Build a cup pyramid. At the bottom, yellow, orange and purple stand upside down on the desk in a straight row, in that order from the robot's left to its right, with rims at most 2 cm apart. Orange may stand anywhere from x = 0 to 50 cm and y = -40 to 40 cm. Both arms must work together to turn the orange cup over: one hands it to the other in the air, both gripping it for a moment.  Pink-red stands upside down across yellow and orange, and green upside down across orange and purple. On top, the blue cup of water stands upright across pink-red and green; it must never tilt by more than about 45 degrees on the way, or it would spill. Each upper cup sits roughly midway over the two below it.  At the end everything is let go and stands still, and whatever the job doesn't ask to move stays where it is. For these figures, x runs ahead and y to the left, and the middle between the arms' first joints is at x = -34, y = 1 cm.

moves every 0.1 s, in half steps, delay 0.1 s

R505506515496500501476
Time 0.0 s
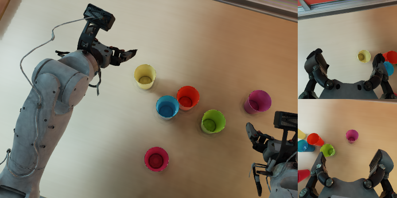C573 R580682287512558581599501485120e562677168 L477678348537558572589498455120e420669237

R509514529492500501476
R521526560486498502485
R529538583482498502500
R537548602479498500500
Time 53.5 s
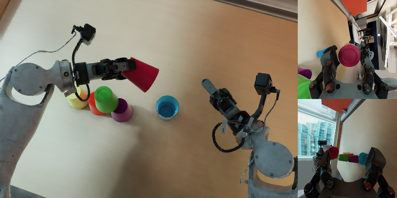C573 R537678314455533583558582499096e565676186 L485670324594525522531411467058e402663236

R449528497502494447500 L404482501541524544490
R447528498499494446500 L408482500544526547490
R445528499499494446500 L418482495545528549490
R443528499502494447500e497496530 L424484491545528549490e426426511
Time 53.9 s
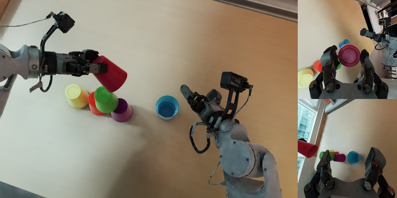C573 R528686313470549582585553500096e568675189 L466668324585550516547439437058e389653240

R442532497500494448500e490496535 L433494488547528550490e427424500
R442536497498494448500 L436512483549530554490
R449540499500494454500 L450548476541528548490
R454542500499494458500 L458572480537524543490
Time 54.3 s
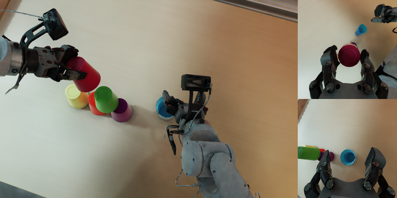C573 R519693313488557581598518502096e566674196 L453671323567571522547483413058e378643240

R466546498498496469500 L475592481524518528490e489506466
R473544500499496477500 L487596485513510515490e499516471
R485538500500498487500 L494586487502504508490
R492528501 L499568490
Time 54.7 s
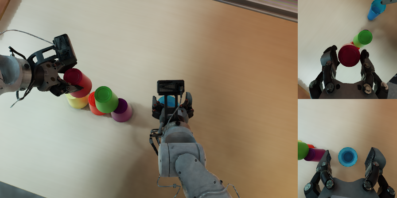C573 R514701313496559581600502504096e564673200 L449686321558577526541500409058e377644235

R498516501 L501532496
R497510497 L499512496
R496502499
R496502499
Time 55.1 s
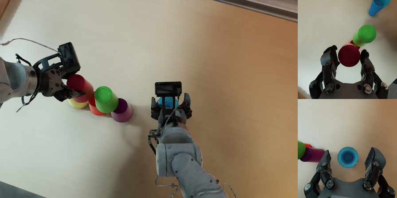C573 R514704313496558581600501504096e563674199 L449692320558578525540500408058e378646233

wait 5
R500510500 L500506500
R499522498 L500512500
R499542498 L500522500
R499554498 L501530497
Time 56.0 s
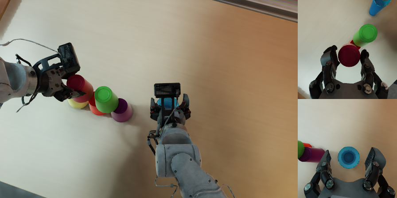C573 R513708313496558581600501505096e562674199 L449694320558577526540500409058e378647233

R501554497 L501530497e498496501
R504548499 L501528497e494492502
R504532499 L497520499
R504522499 L500512500
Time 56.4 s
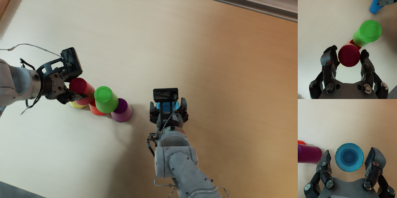C573 R513717313496558581600501505096e560675197 L449699320558577525540499408058e379647233

R501510502 L501506502
R503504501
Le495494504
Le495492504
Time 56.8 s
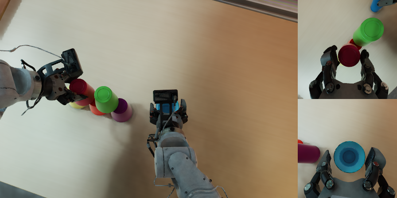C573 R513719313496559581600501505096e560675197 L449700320558577525540499408058e379647233

hold
hold
hold
hold
R500500500499500498460 L500498500500502500521
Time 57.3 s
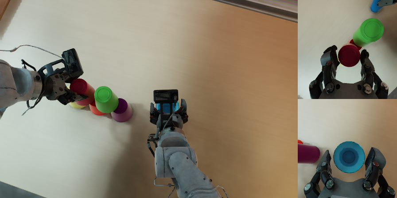C573 R513719313496559581600501505096e560675197 L449700320558578525540500408058e378646233

R500500500499500498460 L500498500500502500521
R500498500500500500460 L500500500502500499518
R498498501500500500460
R498498501500500500460
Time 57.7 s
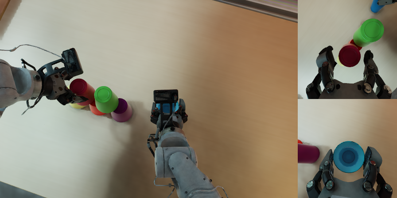C573 R513719313496559581600500505082e560675197 L449700320558577525540500408077e378646234

R500498500500500500460
R500500500
R501486502 L500490500
R501474502 L500480500
R496448506502492499490 L496462499500496500500
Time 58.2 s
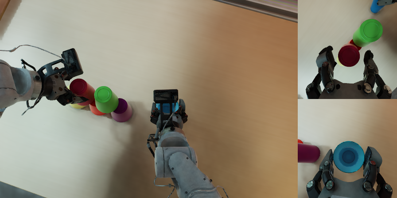C573 R513717313496559580600501504082e561675198 L449698320558577525540500408077e377645233

R492434507502486499490 L494450500502492499500
R478418522502478499490 L479452494504486499500
R464414531502470499490 L468460485504480499500e466466458
R450410541504470501490 L445474473504472499500e463468430
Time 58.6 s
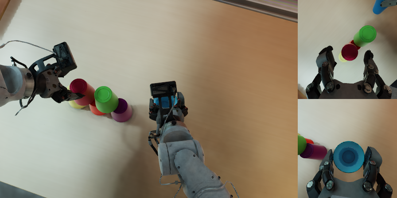C573 R508703315484560578598500520082e564672203 L446689319556576533549501413077e373641227

R445414545503472501490 L430484464506468498500
R434416542503470501490 L420496459506468498500
R432418538502472499490 L419500457505468496500
R425424528502472499490 L418502459505468496500
